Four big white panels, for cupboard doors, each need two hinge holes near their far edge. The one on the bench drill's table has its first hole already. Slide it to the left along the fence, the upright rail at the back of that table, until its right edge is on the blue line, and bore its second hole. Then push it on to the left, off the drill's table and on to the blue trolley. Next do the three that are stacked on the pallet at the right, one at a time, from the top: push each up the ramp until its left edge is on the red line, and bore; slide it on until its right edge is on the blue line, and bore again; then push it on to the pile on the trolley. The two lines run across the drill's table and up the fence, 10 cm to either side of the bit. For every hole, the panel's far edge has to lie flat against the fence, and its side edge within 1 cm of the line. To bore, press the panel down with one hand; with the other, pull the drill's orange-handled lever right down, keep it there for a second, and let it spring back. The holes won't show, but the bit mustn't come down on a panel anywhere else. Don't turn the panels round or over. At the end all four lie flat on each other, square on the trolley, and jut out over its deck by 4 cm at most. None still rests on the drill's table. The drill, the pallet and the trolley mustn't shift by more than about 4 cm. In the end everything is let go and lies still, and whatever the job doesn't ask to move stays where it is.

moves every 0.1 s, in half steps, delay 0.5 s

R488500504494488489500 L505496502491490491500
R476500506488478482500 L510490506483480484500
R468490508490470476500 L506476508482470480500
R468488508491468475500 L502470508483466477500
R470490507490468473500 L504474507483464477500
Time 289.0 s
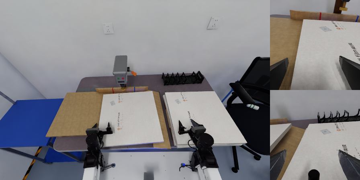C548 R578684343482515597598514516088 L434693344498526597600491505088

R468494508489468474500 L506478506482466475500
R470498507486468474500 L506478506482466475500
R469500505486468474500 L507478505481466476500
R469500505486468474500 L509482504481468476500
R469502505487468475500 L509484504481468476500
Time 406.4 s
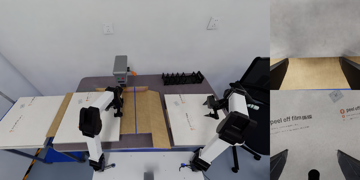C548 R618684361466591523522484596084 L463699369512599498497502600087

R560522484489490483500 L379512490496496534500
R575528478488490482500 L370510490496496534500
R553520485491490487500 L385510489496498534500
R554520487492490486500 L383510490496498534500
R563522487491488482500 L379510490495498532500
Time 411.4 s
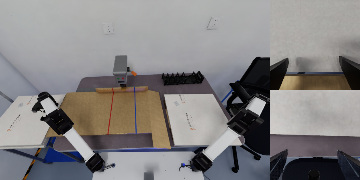C548 R677704352499600499500501600084 L323700362452587494493503600087

L496510505
L496510505
L496508505
L496508505
L496508505
L496508505
L496508505
L496508505
L496508505
L497506504
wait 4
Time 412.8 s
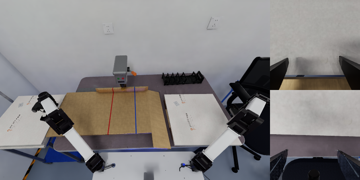C548 R677704352499600499500501600084 L322700362450586494494503600087

hold
hold
hold
hold
R497522504500500504500 L522482495500500496500
R496542509500500509500 L547464491500500491500
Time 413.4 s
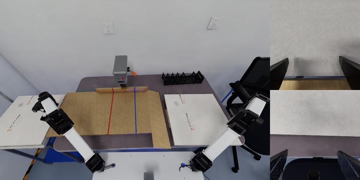C548 R677704352499600499500501600084 L321701363449586494494503600087

R494544510501500511500 L550458492502500490500
R474520507502500512500 L556464495504500491500
R456500503503500514500 L568476491502498487500
R457492505502500512500 L561480495503498489500
R454486504502500512500 L563482496505498488500
R440490502503498519500 L570490492505498488500
R435490501502498521500 L562492494503498489500
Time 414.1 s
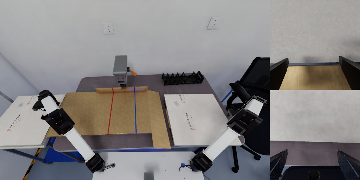C548 R675711352493600498500502600084 L328695361452588494495505600087

R409492503501498527500 L560490498504500491500
R386492507502496529500 L562492494503498489500
R372492511503496530500 L565490495503498489500
R369494518504496529500 L565492495503498489500
R372494519505496527500 L564492493503498489500
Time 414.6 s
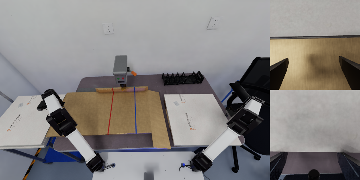C548 R672711352491600499501501600084 L342692359459591494495505600087

R360494514502498529500 L566492492503498489500
R371494510500498534500 L546492496502498492500
R360494509500500538500 L546492496502498492500
R352496507502500538500 L553494492502498492500
R341494508502502538500 L566490492502498490500
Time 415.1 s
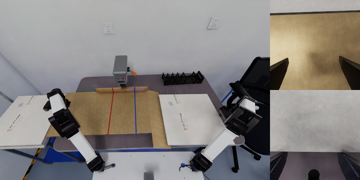C548 R660711352489599498500502600084 L356691358465593494496504600087

R359496507501502540500 L546492496502498492500
R360496509501502540500 L545494494502496492500
R355494509502500538500 L553494492502496492500
R343494511502500538500 L566490492502498490500
R359494507504500541500 L546492493502498492500
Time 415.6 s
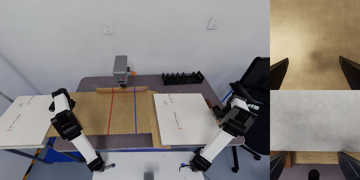C548 R646710354495600498498502600084 L369690357470595495497504600087

R359494507504500541500 L545494492502498490500
R370492508502498533500 L554494491502496490500
R371492510502498526500 L566492492501498488500
R396492508502498526500 L545492492501498493500
R393490507503498528500 L544492490501496493500
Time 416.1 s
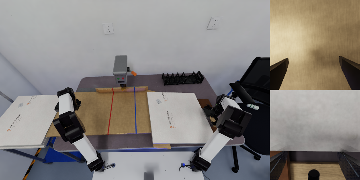C548 R633710355496600497498503600084 L380689357475597495497504600087

R387490508504498525500 L553492490502496490500
R370490511502498526500 L567492489501498488500
R384490508503498530500 L545494492500498491500
R385490509504498532500 L545494492500496491500
R381490511503498528500 L553492490502496490500
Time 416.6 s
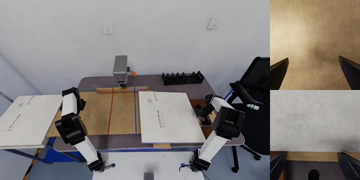C548 R613711357488599497498503600084 L391688356480598496497504600087

R368490516503496528500 L568490487501498488500
R382490513504496534500 L546492489500498491500
R382490513503496535500 L544494488500496491500
R377490516504498532500 L552494488500496491500
R360490518504496532500 L566490488501498488500
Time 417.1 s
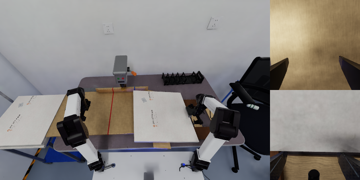C548 R601711358490599497498503600084 L401687355484599496497504600087

R374488515504496537500 L546492489500496491500
R375486512504496537500 L551494489500496491500
R372486511503496535500 L566494488499496489500
R374486510503496535500 L565494486499498489500
R370480511501496540500 L565498486500496491500
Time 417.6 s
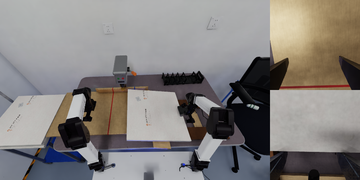C548 R587711361494600497498503600084 L414686354491600497498503600087

R371474510502496542500 L570502487498496492500
R380474509502496542500 L563502491499496494500
R377466511503496544500 L560506493500494496500
R377462511503496544500 L560508493501494497500
R374462510503496544500 L558508494
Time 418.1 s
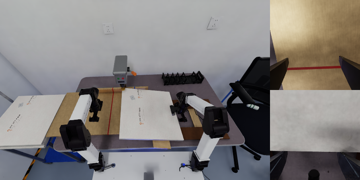C548 R576711363496600497497503600084 L428686353496600497499503600087

R385472509504496546500 L533502494
R391478508504496546500 L527502495
R396480505500496543500 L527504495
R402478503500496538500 L528506494
R420478502499496532500 L523506492
